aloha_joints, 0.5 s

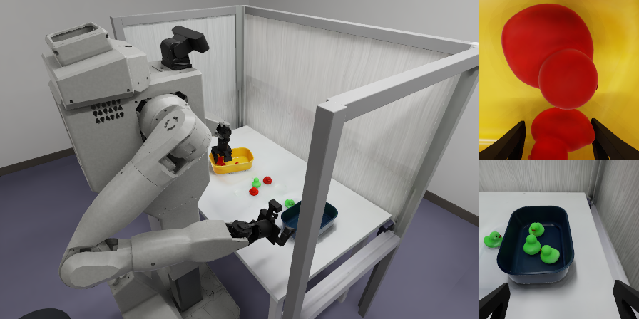R joints 55 1 -23 137 -12 -13 16, 282 -351 186, 94 -2 -34, -1 -100 2, 89. L joints 40 61 -75 -102 -24 33 73, 435 319 24, -8 14 -99, -98 18 11, 55. Camera -279 -844 966, 49 67 -56, 81 -59 0
[0.692, 1.071, -1.301, -1.777, -0.414, 0.570, 1.273, 0.62, 0.965, 0.023, -0.399, 2.383, -0.201, -0.220, 0.288, 0.99]

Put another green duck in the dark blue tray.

[0.809, 0.990, -1.309, -1.894, -0.482, 0.524, 1.422, 0.67, 0.965, 0.023, -0.399, 2.383, -0.201, -0.220, 0.288, 0.99]
